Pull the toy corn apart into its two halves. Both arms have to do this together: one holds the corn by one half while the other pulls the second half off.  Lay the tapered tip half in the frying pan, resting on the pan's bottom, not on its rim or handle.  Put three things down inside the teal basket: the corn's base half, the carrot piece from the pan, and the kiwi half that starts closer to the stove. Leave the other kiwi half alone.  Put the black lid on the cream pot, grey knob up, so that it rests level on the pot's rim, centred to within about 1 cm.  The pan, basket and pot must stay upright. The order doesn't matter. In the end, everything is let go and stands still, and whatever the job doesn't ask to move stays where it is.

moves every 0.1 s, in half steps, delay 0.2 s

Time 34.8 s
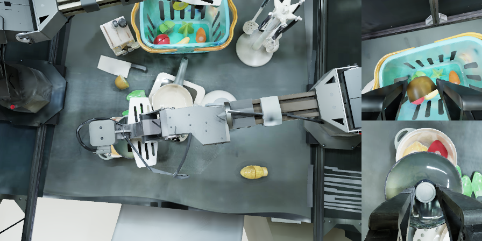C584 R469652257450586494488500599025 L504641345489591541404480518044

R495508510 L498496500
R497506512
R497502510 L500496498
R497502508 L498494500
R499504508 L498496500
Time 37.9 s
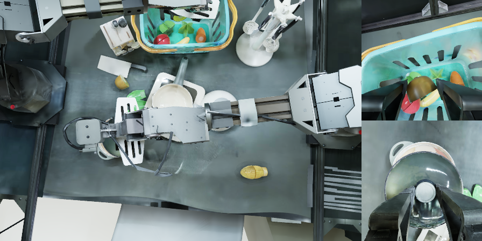C584 R461656257450586494488500599025 L504656345491591541403482518044

R482512507 L493562492
R486510505 L491554493
R488506505 L491546493
R492508507 L492540495
R494512506 L491536493
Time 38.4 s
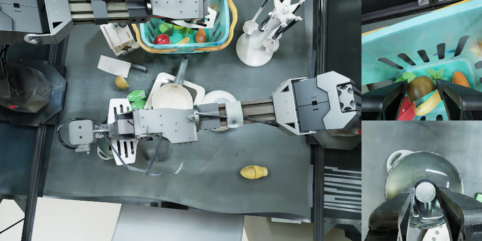C584 R456659257450587494488500599025 L504666344491591541403482518044

R496514506 L491536493
R496514504 L491532493
R498518506 L491530493
R501518508 L491528493
R504518506 L491526491
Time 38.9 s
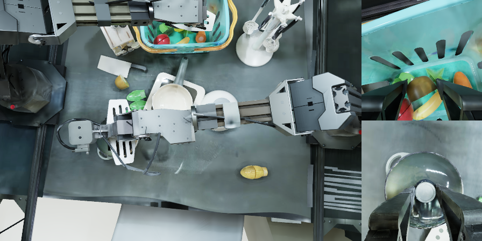C584 R455661257449586494488500599025 L504669345492591542403483518044

R504512506 L489526491
R504510506 L487526493
R502506506 L489524493
R502508506 L487526493
R502508506 L489524491
